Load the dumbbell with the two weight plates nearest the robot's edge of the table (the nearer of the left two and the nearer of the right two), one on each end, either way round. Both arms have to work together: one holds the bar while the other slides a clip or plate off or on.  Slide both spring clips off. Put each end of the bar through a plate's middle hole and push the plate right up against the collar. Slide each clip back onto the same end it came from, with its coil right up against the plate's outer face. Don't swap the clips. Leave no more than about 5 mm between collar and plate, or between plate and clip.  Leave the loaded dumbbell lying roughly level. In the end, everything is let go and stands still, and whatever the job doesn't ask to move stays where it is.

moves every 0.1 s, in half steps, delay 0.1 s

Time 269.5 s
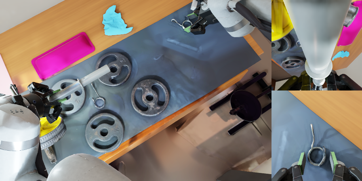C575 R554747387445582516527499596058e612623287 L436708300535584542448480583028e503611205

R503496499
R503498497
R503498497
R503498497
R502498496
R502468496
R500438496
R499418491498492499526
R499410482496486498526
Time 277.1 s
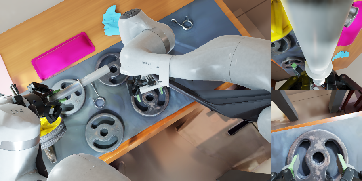C575 R513742304522581446406502465083e587636277 L436709300535584542448480583028e503611205

R499530502
R496526500500502504500
R497526501502502505500
R496526500502502505500
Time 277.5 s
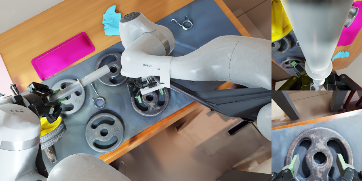C575 R514745304522581446406502465083e587638279 L436709300535584542448480583028e503611205

R494520499
R496516498
R496512498
R496510500
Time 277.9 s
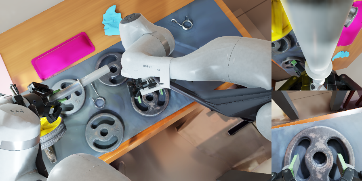C575 R514747305522581446406502465083e587639279 L436709300535584542448480583028e503611205

R496510500
R496510500
R498508499
R502506496
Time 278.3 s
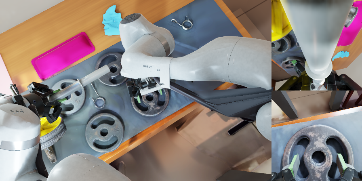C575 R513748305521582447406501465083e587639279 L436709300535584542448480583028e503611205

R503502497
R503500499
R503498499
R502496501
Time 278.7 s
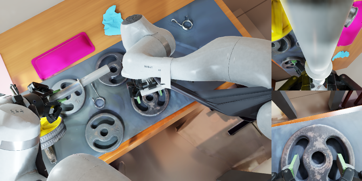C575 R513749305520582446406500466083e588639279 L436709300535584542448480583028e503611205

R502496501
R502496501
R502496501
R502496501
R502496501
R502496501
R503496499
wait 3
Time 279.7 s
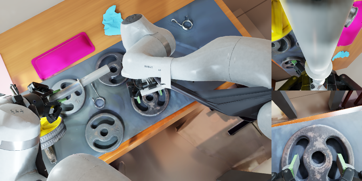C575 R513748305520582447406501466083e588638279 L436709300535584542448480583028e503611205

hold
hold
hold
R501502503500500500460
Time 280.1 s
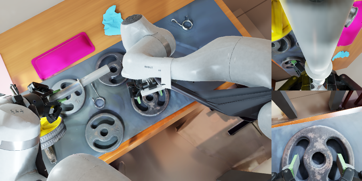C575 R513748304520582447406501466083e588638279 L436709300535584542448480583028e503611205

R501502503500500500460
R499502502500500500460
R499502502500500500460
R501502503500500500460
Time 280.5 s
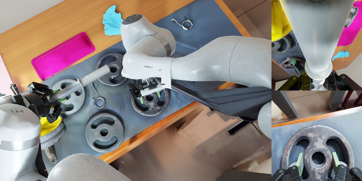C575 R513748304520582447406500466064e588638279 L436709300535584542448480583028e503611205

R501502503500500500460
R501502503500500500460
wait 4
R499476502
R496450500497500501490
R494420499
R494392499
R494370498
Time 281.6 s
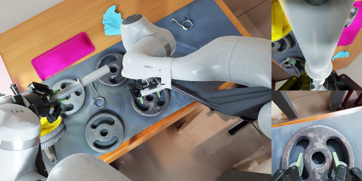C575 R513748304520582447406501466064e588638279 L436709300535584542448480583028e503611205

R493348497
R493354491494500499490e523440492
R494370482492500499490e522448494
R494392478492500499490
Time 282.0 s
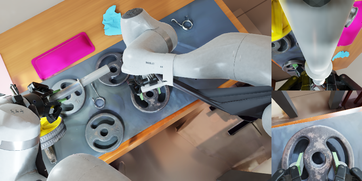C575 R513741307520583448406500465064e589635279 L436709300535584542448480583028e503611205

R493410480492502499490
R493418480494502499490
R493418480494502499490
R494422482494502498490
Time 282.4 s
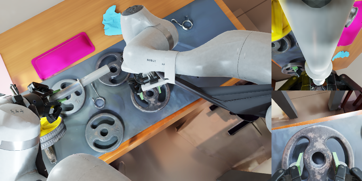C575 R513738306519583447406499465064e590633279 L436709300535584542448480583028e503611205

R500436485
R504460491
R504488495
R502512496
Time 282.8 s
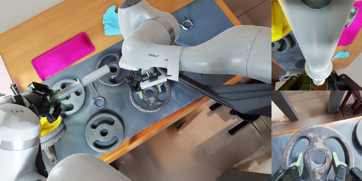C575 R512727304520582446406500465064e591629278 L436709300535584542448480583028e503611205

R499522497
R498522499
R493516501
R492508503
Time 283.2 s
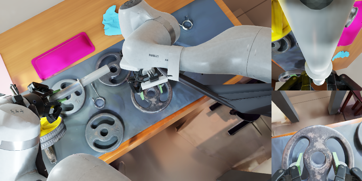C575 R514728304521581445406501465064e591629278 L436709300535584542448480583028e503611205

R489502506
R489496506
R491494505
R493494501
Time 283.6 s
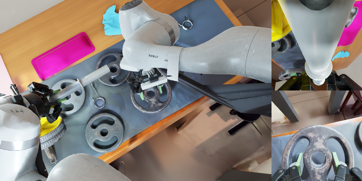C575 R513730304520581445406500466064e591630278 L436709300535584542448480583028e503611205

R496496500
R497498497
R497498497
R498500495
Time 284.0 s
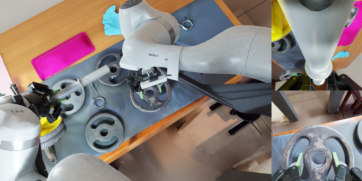C575 R513729305519581445406500466064e591630278 L436709300535584542448480583028e503611205

hold
hold
hold
hold
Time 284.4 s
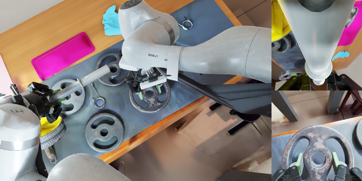C575 R512729304519581445406499466064e591630278 L436709300535584542448480583028e503611205

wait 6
R507490503495512491490
R512480507491526481490
R519472512488538473490
R519470517487542468490
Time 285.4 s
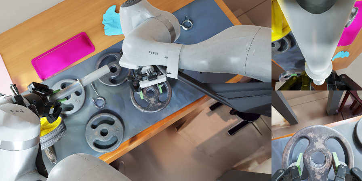C575 R513727304519579442404503472064e591631279 L436709300535584542448480583028e503611205

R512480514491532476490
R512488514493526482490
R511494509496522485490
R514494508496522485490
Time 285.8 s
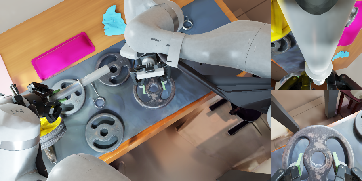C575 R516724307518575437402512486064e591634280 L436709300535584542448480583028e503611205

R518492508497520486490
R520490509497520488490
R522488509497520488490
R521488507497518488490
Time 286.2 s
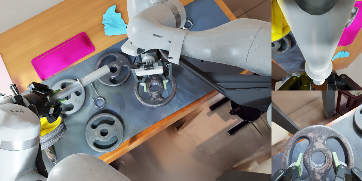C575 R517724308517574435402516493064e592634281 L436709300535584542448480583028e503611205

R519488502496514489490
R516488498497510492490
R512490497496508494490
R511490494496506494490
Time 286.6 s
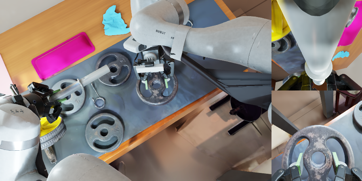C575 R518723309516574434402518497064e593634281 L436709300535584542448480583028e503611205

R511490494496506494490
R511490496498504495490
R508492497
R505494498
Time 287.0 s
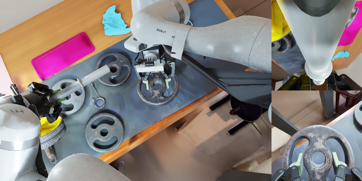C575 R519723309516573433402521499064e593634281 L436709300535584542448480583028e503611205

R502496496
R500498496
R501500494
R502502496
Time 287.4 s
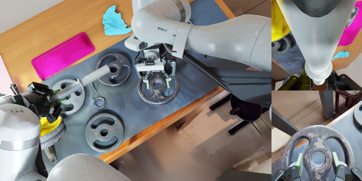C575 R519722309516572433402521500064e593634282 L436709300535584542448480583028e503611205

R503504497
R504504500
R504502502
hold
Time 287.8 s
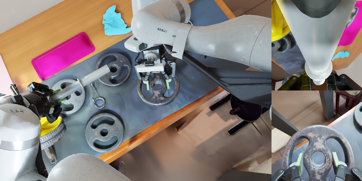C575 R519722308516572432402521500064e593633282 L436709300535584542448480583028e503611205

hold
R515492515501514492490
R532486527503528484490
R553480540503540477490
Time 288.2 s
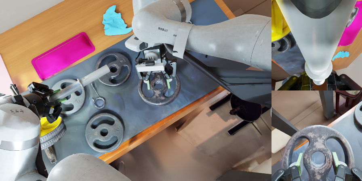C575 R520721309516572432403523502064e594633282 L436709300535584542448480583028e503611205

R568474549504546476490
R575472554507550475490
R577474555508550475490
R574476551510550476490
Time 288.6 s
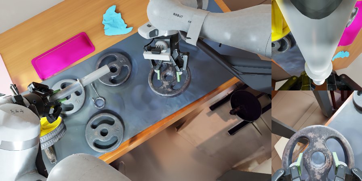C575 R530718316510572431410536524064e600628283 L436709300535584542448480583028e503611205

R572478550510548476490
R552486535508536482490
R551486537508534482490
R552488542510536482490
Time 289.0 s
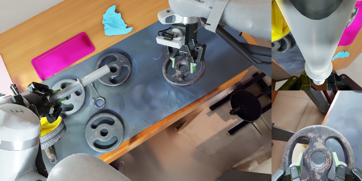C575 R542714324504573432422545544064e607620283 L436709300535584542448480583028e503611205

R540492539509532484490
R548490546509534484490
R556486552510536482490
R548488546508532486490
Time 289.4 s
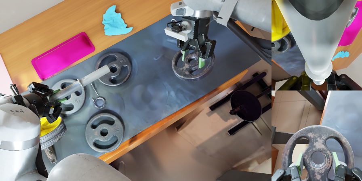C575 R550713329501575434435551557064e610616282 L436709300535584542448480583028e503611205

R552486551508532486490 L530504502
R554486551509534484490 L558508501501500498490
R549488549508532486490 L574510501
R553488555506534485490 L591512500502500496490
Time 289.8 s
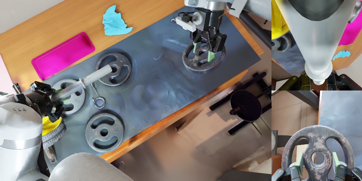C575 R559711335497577436450554568064e614614282 L439709300536584541449481584028e505611205

R556488557507536483490 L599512497
R551490554504534485490 L592506494505496498490
R554488556504534485490 L595504493507494499490
R554488558503536484490 L599504492508494497490
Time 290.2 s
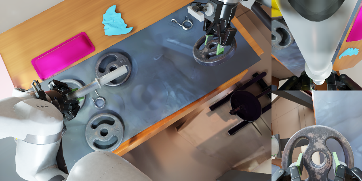C575 R568710341493578438468557575064e617613282 L452712302537585538450483585028e510609204

R548486555502532486490 L590502493509494495490
R548486555499534487490 L595504493509494495490
R549484558497534486490 L596506493509492495490
R544482556495532487490 L587504494509492495490
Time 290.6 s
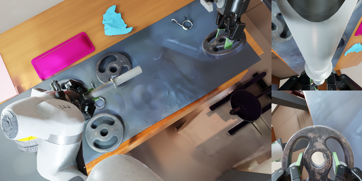C575 R576710346488578439486559579064e621613283 L465714302538584539451483585028e516606201

R545484558493532486490 L594506495509492495490
R543488562490534487490 L596506493509494495490
R536496559492530488490 L588506492508494497490
R535502561488532488490 L592506494508494497490
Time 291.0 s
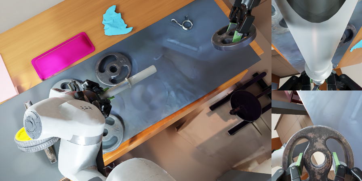C575 R584707351482577439505563578064e624614285 L477716303539583539451483585028e521604198

R534504558485534489490 L594506495508492497490
R527504553486530492490 L583504494508492497490
R531506555484530491490 L586504498508492497490
R533504555482534490490 L589504501506494496490
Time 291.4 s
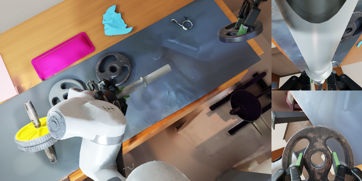C575 R590707355475573437521568570064e627619289 L490717304540582541450482585028e525602196

R526504550483528493490 L574502501506494496490
R523506547480530496490 L576502506505494498490
R519508543477532497490 L578502512505492498490
R511508535481524498490 L564500508505492498490
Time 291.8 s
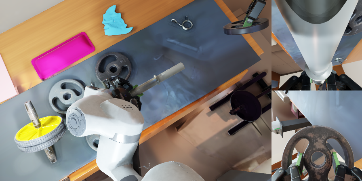C575 R595706360466568435534573559064e631625293 L502718306541582541450482585028e528602194

R512512533477528499490 L569500517505492498490
R514512534474532500490 L572498524506494501490
R508510527478524499490 L554496521506494501490
R510512528476526501490 L559498530506494501490
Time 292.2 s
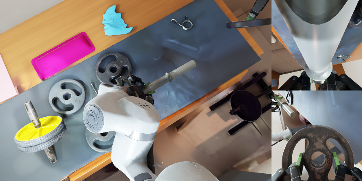C575 R597707363455560434542579544064e636632296 L513719309542581541450483585028e531603194

R509512525473530502490 L560502537504492502490
R499510522467536506490 L568504544504492502490
R496512515463538510490 L575510554503492503490
R493512512460538513490 L576516556504494506490
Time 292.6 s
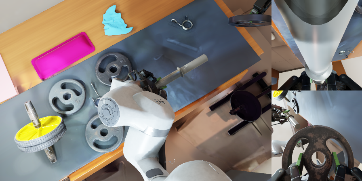C575 R600707365444552435547584526064e641638299 L523717313543580542449483585028e534603193

R490512509459538515490 L574520560504494506490
R489512506459538515490 L572522559504494506490
R488510503458538517490 L572522561504494506490
R478516495466530514490 L571520563504492506490
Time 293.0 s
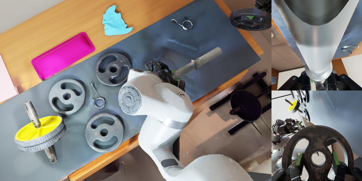C575 R600709367429537440545589501064e646643299 L535717320543580541450483585028e538607195

R470520494475522509490 L568518560504492506490
R467520495484514506490 L549518549504494506490
R461516494489508504490 L540518543504494506490
R464512493492506503490 L530516537504494506490
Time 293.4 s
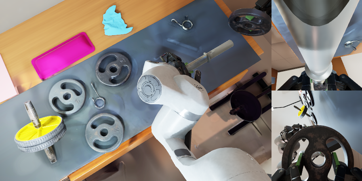C575 R600712366422528444541590488064e649643299 L546718326543580542449483585028e542612198

R466508494495504502490 L527514533504494506490
R470508494495504502490 L524512530504494506490
R472508494495504502490 L521512527504494506490
R476506496495504502490 L511512520504494506490
